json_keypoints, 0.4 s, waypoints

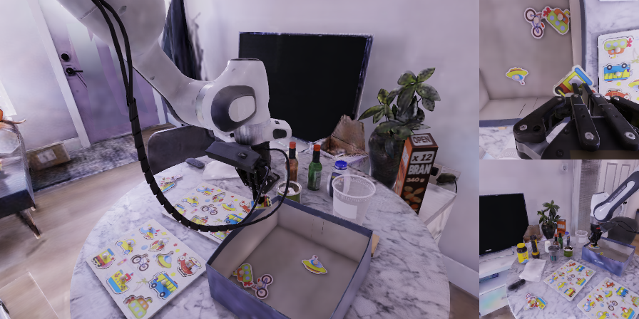R 604 -75 169, 0 -7 -100, 8 99 -7, 11. Camera 147 -421 599, 66 58 -48, 64 -77 -6
{"arm": {"points": [604.6, -66.4, 288.3, 602.9, -90.0, 169.6, 605.5, -59.1, 167.5]}}

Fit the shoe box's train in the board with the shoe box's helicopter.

{"arm": {"points": [580.7, 70.8, 269.6, 573.0, 60.2, 149.9, 588.6, 72.7, 149.5]}}
